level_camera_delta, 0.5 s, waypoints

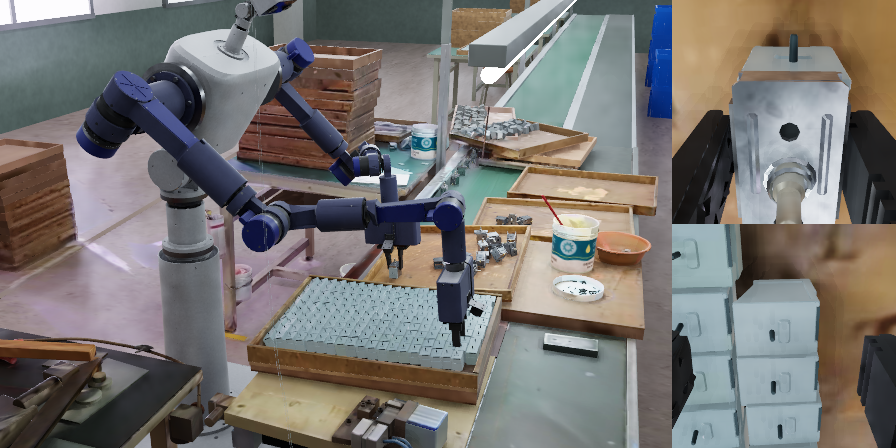R 252 754 1400, 10 99 -4, -34 0 -94, 42. L 162 826 1939, 10 99 -6, -91 12 40, 25. Base. Head 0 58. Camera 876, 0 34 94, 100 0 0

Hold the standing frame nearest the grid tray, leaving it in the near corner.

R503503502497499491470 L499501500501500500512 B500500500
